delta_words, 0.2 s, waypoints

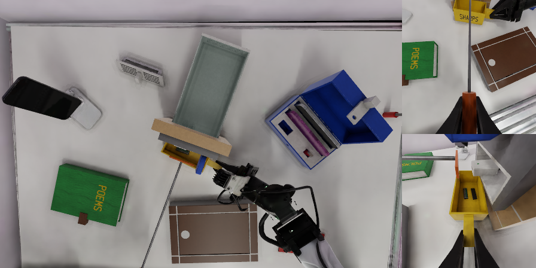R 36 565 -138, -77 52 38, 46 1 89, 16. L -163 472 -392, 23 80 55, 94 -4 -35, 21. Camera 599, -2 100 -8, 100 2 0

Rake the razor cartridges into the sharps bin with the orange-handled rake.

R down 1 away 1 tipaway 0 close 16 L left 8 down 8 near 3 tipnear 1 tipleft 3 close 11
